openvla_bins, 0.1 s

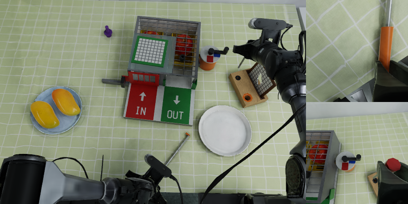R 305 -171 758, 5 -38 92, 100 9 -2, 19. L -12 271 789, 11 25 96, 77 58 -24, 15. Camera 850, 0 -38 -92

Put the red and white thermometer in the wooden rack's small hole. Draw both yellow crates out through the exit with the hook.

131 131 130 128 129 129 11 128 128 128 128 128 128 0
